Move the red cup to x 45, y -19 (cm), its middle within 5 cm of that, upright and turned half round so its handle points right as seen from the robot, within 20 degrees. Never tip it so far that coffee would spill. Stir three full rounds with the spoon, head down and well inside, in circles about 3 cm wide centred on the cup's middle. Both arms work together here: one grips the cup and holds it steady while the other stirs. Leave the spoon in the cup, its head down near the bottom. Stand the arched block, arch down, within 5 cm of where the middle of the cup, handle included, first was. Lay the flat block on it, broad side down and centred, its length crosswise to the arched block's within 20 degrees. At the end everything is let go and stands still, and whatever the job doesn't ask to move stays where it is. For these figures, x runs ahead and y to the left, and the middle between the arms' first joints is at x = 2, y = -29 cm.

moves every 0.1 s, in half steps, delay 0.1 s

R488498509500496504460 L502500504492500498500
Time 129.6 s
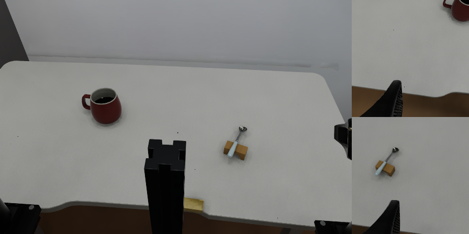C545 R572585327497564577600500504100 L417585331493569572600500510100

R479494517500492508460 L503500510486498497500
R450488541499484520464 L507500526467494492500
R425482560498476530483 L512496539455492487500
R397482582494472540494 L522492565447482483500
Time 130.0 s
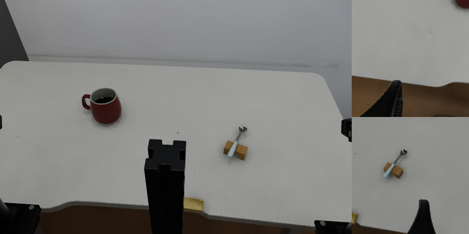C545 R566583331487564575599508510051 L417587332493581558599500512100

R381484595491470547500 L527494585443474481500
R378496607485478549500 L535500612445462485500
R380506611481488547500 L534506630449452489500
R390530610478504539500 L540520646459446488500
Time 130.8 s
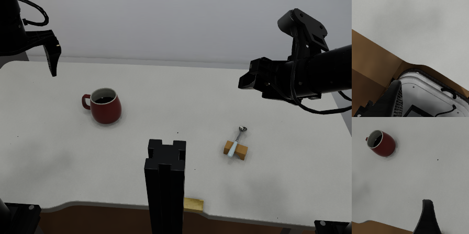C545 R531594363454568557586550509051 L428595372491600504581505558100

R454622577483534487500 L557576647496442496500
R475634560487536475500 L558588641500442498500
R491642545490536467500 L558596635502442498500
R516648527493536452500 L557604627504444498500
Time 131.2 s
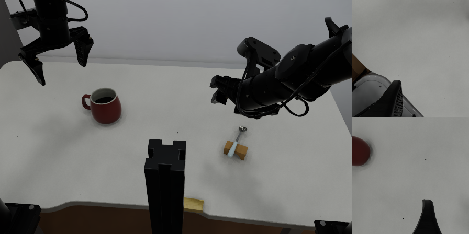C545 R525614372469577556590543491051 L436607392490600499562507578100

R529650512497534446500 L557612619504444498500
R542632502501528444500 L552608603506448498500
R550616493503526444500 L549602587506454500500
R544582491503518456500 L538576562506466500500
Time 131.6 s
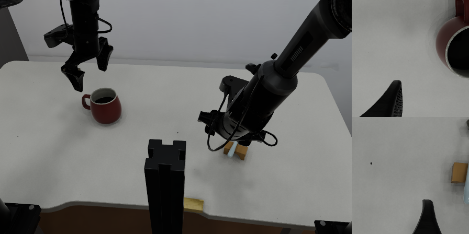C545 R531640373507583556595512472051 L445628412490600498534506594100

R534556492504512466500 L529554544504474500500
R520528497503506482500 L515526525504486500500
R510512501501502490500 L509508516504494500500
R504504502 L506500508
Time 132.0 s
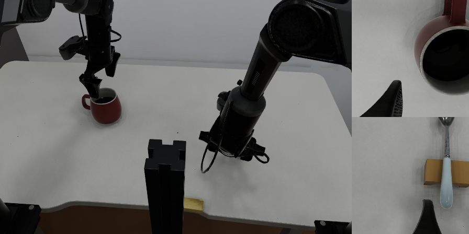C545 R534647372520580556594500467051 L447635417491600498524505597100

R502502502 L506498508
R504502502 L506498508
R504502502 L506498508
L504500506
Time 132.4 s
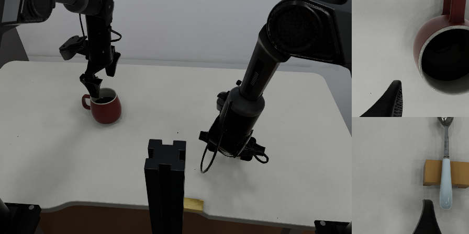C545 R535647372521580556594499467051 L448635417491600498524504597100

hold
hold
hold
hold
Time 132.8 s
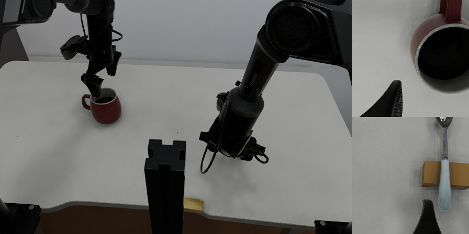C545 R535647372521580556594498467051 L448635418491600499523503597100

hold
R500506500 L498508500
R502512502 L498516500502500500500
R502526508 L496534500504500500500
R503536514 L492552496504498502500
R501544518502496502500 L490568493
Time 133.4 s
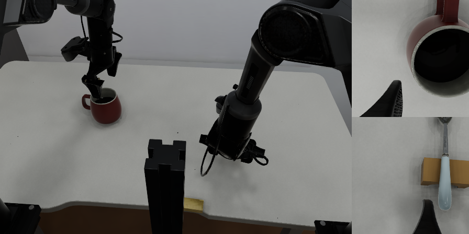C545 R535650372522580556594497467051 L448638418491600501524501597100

R505548520 L490576493502500502500
R505544518 L490574495
R503540516 L490570495
R503530514 L488562495
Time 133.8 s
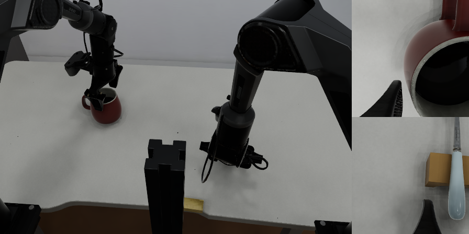C545 R536658374521580556595497469051 L447649419490599504524499597100

R503524512 L488556495
R503516510 L488542495
R502510508 L490530497
R502506506 L490516497
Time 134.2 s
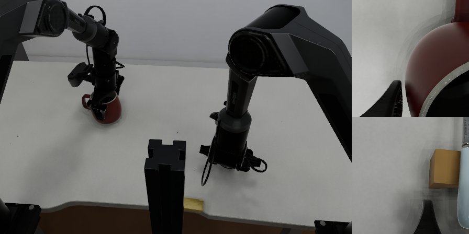C545 R536662375521580556595497469051 L447657418490599503525499597100

R502502504 L490506497
R502500504 L490502497
R502500504 L490502497
R502500504 L490502497
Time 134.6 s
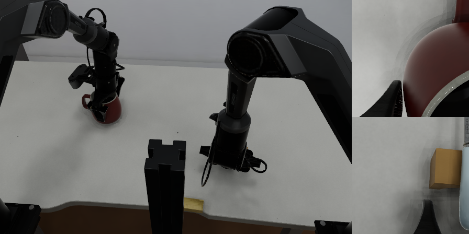C545 R536663375521580557595497469051 L447658418490599504525499597100

L490502497
L492502496
L496502496
L498502494
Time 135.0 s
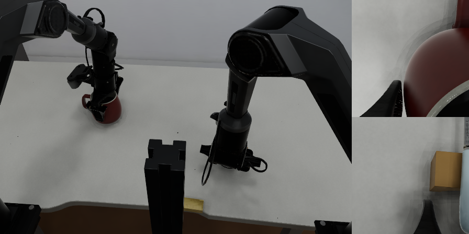C545 R536663376520580557595498469051 L446658418490599504524499597100

L500502496
hold
hold
hold
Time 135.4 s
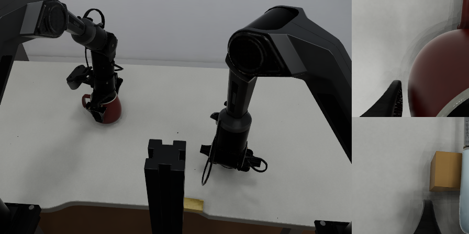C545 R536663376520580557595498469051 L446658418490599503524500597100

R500500500500500500460 L500500500500500500460
R500500500500500500460 L500500500500500500460
R500500500500500500463 L500500500500500500460
R500500500500500500482 L500500500500500500460
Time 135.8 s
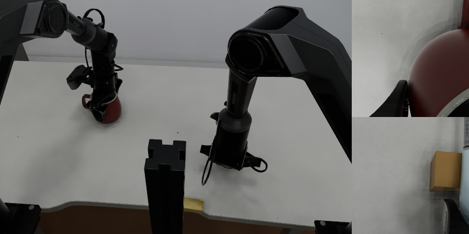C545 R536663376520580557595498469015 L446658418490599503524500597091

R500500500500500500489 L500500502500500500460
R500500500500500500489
R500500500500500500489
R500486500 L500492500
R500472500 L500484500
R500452500 L500472500
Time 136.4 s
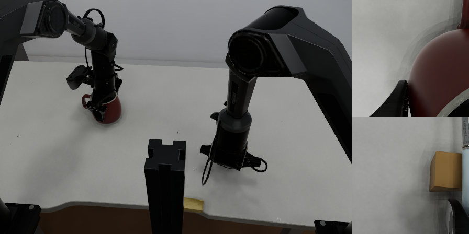C545 R536662376520580557595498469012 L446658418490599503524500597091

R500434498 L500460500
R502438494 L500454500
R504448492 L500450504
R503470490 L505452512
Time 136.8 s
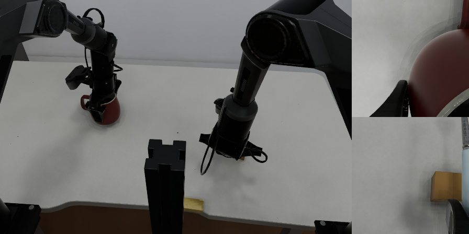C545 R535653377520578559595499469012 L445658416489599500524502597091

R501486490 L505458514506500498490
R501496490 L505464514506500498490
R502498492 L505466514506500498490
R500496492 L507466514
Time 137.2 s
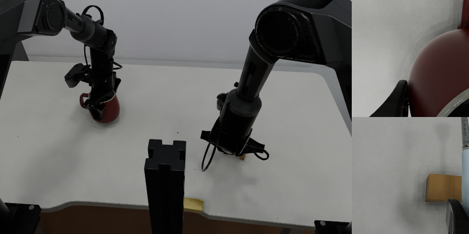C545 R536651377521579558595498468012 L445656416489599500523502597091

R500496492 L507466514
R500498494 L505470512
R500500496 L503482510
L502492506
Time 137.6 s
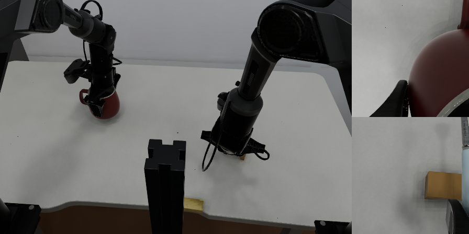C545 R536650376521579557595498468012 L446653417489599502523500597091

L502498502
L502498504
L500498504
L500498504
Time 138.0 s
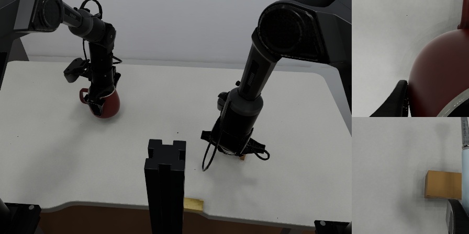C545 R536650376520580557595498469012 L446652417490599502523500597091

hold
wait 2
R500496502498502504490 L504500500500508500490
R498494502498504508490 L506500500500516500490
R498490506497512518490 L514500499500538502490
